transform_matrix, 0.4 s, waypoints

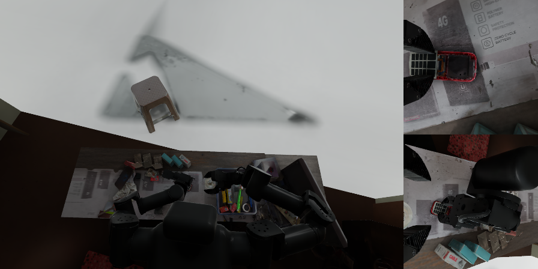R 271 -52 242, -2 67 -74, 100 2 -1, 65. L 291 78 31, 0 0 -100, 96 -30 0, 33. Camera 72 -33 1373, 40 2 -92, 4 -100 0
right matrix: -0.008 1.000 -0.016 0.271 0.741 0.016 0.672 -0.052 0.672 -0.006 -0.741 0.242; gripper: 0.065
left matrix: 0.296 0.955 -0.001 0.291 0.955 -0.296 -0.003 0.078 -0.003 0.000 -1.000 0.031; gripper: 0.033

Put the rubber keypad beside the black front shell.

right matrix: -0.007 1.000 -0.016 0.271 0.740 0.015 0.672 -0.052 0.672 -0.007 -0.740 0.242; gripper: 0.066
left matrix: 0.300 0.954 -0.002 0.291 0.954 -0.300 -0.003 0.078 -0.003 -0.001 -1.000 0.027; gripper: 0.032
